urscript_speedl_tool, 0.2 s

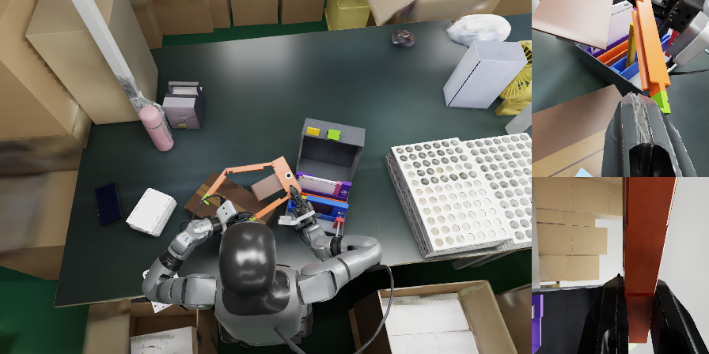R 62 920 454, -42 -32 85, -1 -93 -36, 14. L -75 951 376, 84 33 43, 47 -5 -88, 0. Camera 1120, -2 88 47, 100 2 0

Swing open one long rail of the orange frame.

speedl(in_tool([0.000, 0.000, 0.000, 0.00, 0.00, 0.00]), a=5) # right
rq_move(255) # right
speedl(in_tool([-0.007, 0.017, 0.002, 0.00, 0.00, 0.00]), a=5) # left
rq_move(255) # left
